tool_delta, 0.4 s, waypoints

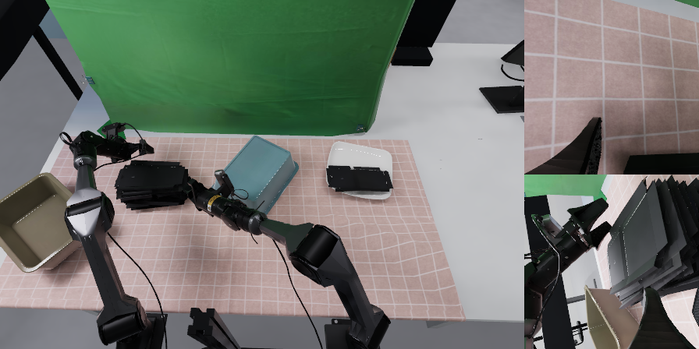R -223 803 480, -72 41 56, 32 91 -25, 29. L -446 863 680, 35 81 47, 92 -38 -5, 99. Camera 941, 0 83 56, 100 0 0

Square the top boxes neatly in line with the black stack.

R500500500500500500501 L489507504499497502501
